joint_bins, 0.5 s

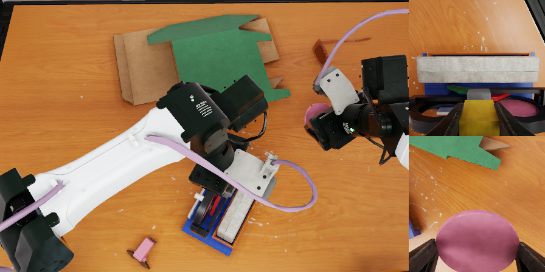R joints 5 82 60 -41 -15 -24, 334 -227 135, 42 31 -85, 56 -83 -2, 67. L joints -53 110 103 -75 16 64, 201 -42 156, -15 -28 -95, -88 48 0, 26. Camera -7 -6 850, 40 2 -92, 0 -100 -2

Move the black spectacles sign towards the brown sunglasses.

128 128 128 128 128 128 169 116 147 157 119 128 129 0
